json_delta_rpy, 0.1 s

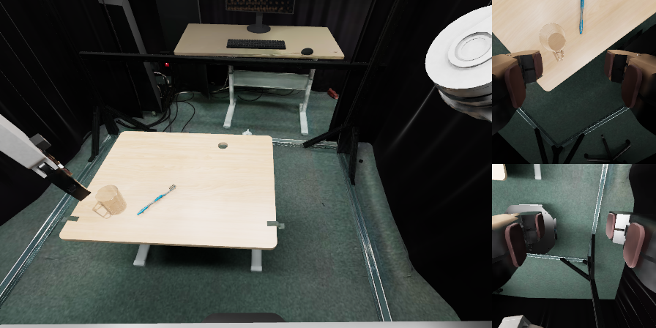R 253 -506 457, 1 2 -100, -3 -100 -2, 101. L 479 495 259, 10 -13 -99, -66 -75 3, 102. Base. Camera 63 -2 811, 67 -1 -74, -1 -100 1

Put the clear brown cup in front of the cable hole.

{"right": {"position": {"x": 0.2, "y": -0.2, "z": -2.4}, "rotation": {"roll": 0.0, "pitch": -0.1, "yaw": 0.0}}, "left": {"position": {"x": 12.9, "y": 15.3, "z": -21.5}, "rotation": {"roll": -1.2, "pitch": -2.8, "yaw": 0.2}}, "base": {"forward": 0.0, "left": 0.0, "turn_left": 0.2}}
